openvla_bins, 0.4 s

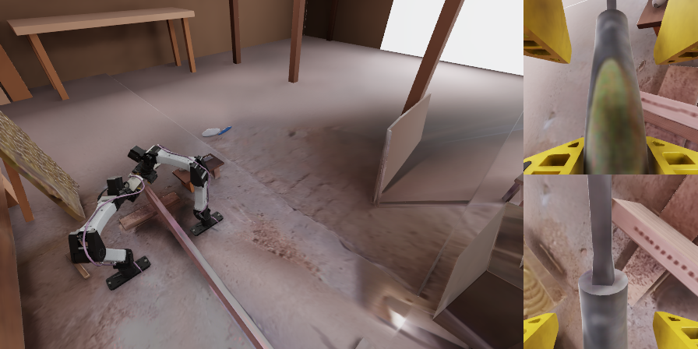R -660 18 1380, -51 46 73, 80 57 20, 63. L -690 73 1347, -2 -21 98, 84 53 14, 33. Camera 1176, 0 -78 -63

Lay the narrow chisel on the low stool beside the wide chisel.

128 128 128 128 128 128 174 128 128 128 128 128 128 0
